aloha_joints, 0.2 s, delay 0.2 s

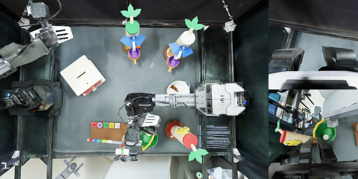R joints 0 27 -2 49 102 -79, -163 -113 158, -73 -47 -50, -5 76 -65, 6. L joints 41 -19 32 40 59 -76, 296 306 204, 63 12 -77, 18 -98 -1, 34. Camera 2 -3 852, 6 -3 -100, 0 -100 3
[0.721, -0.331, 0.565, 0.701, 1.035, -1.318, 0.48, 0.007, 0.467, -0.043, 0.853, 1.773, -1.387, 0.09]

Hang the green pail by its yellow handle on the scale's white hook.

[0.721, -0.331, 0.565, 0.701, 1.035, -1.318, 0.48, 0.029, 0.535, -0.178, 0.857, 1.867, -1.372, 0.00]
